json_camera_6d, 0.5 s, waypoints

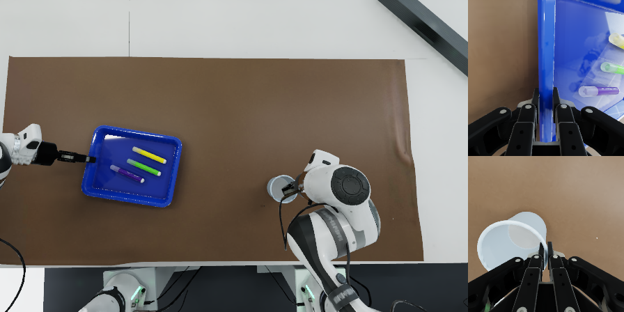R 204 94 746, -3 11 99, 92 -40 7, 8. L -525 14 817, 54 16 83, 83 7 -55, 16. Camera 870, 3 -10 -99
{"right": {"position": [0.204, 0.094, 0.746], "rotation": [-0.400, -0.912, 0.087, 0.916, -0.395, 0.069], "gripper": 0.008}, "left": {"position": [-0.525, 0.014, 0.817], "rotation": [0.146, -0.985, 0.095, 0.829, 0.070, -0.554], "gripper": 0.016}}

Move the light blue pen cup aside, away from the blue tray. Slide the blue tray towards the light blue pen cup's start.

{"right": {"position": [0.059, 0.189, 0.723], "rotation": [-0.735, -0.677, 0.049, 0.678, -0.729, 0.095], "gripper": 0.000}, "left": {"position": [-0.492, 0.042, 0.801], "rotation": [-0.032, -0.994, 0.107, 0.841, -0.085, -0.535], "gripper": 0.000}}
